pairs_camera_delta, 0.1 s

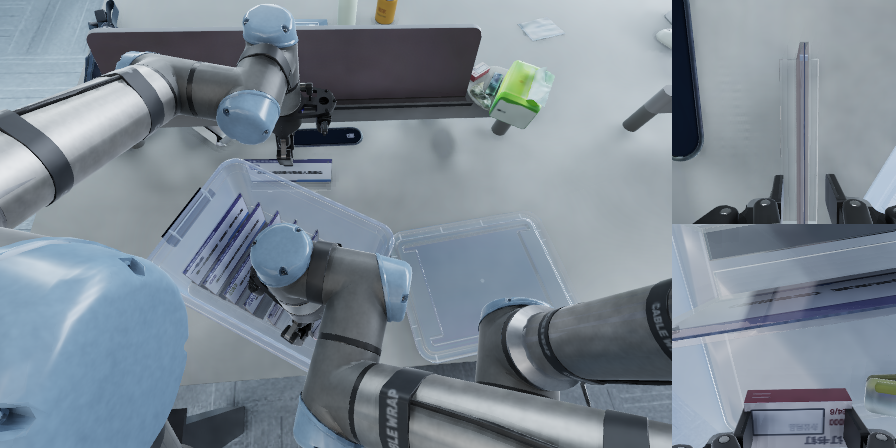R -35 188 676, 10 50 86, 56 -74 36, 62. L -107 -152 766, -4 42 91, 3 91 -41, 32. Camera 757, 4 -42 -91

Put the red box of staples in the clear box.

R: position x=+4 y=+20 z=+39 rotation rx=+0.0 ry=+0.2 rz=-0.1 grip=-40 | L: position x=-2 y=+12 z=+27 rotation rx=-0.1 ry=-0.1 rz=-0.1 grip=-1
